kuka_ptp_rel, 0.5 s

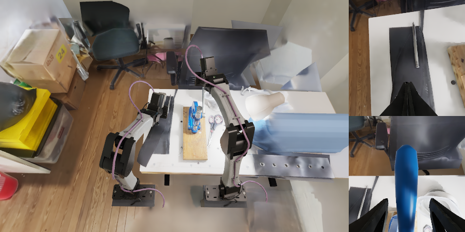R joints 14 116 116 -46 10 11, 539 -127 254, 70 -1 -71, -2 -100 0, 51. L joints -18 98 64 -17 -6 -6, 427 106 122, 63 -10 -77, -17 -99 -1, 0. Camera -93 18 984, 48 1 -88, 1 -100 -1

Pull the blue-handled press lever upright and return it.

R: PTP_REL {A1 -0.01, A2 -0.38, A3 -0.82, A4 0.78, A5 -0.05, A6 -0.02}
R: GRIP(0.0)
L: PTP_REL {A1 0.11, A2 -0.03, A3 -0.04, A4 0.02, A5 0.07, A6 0.09}
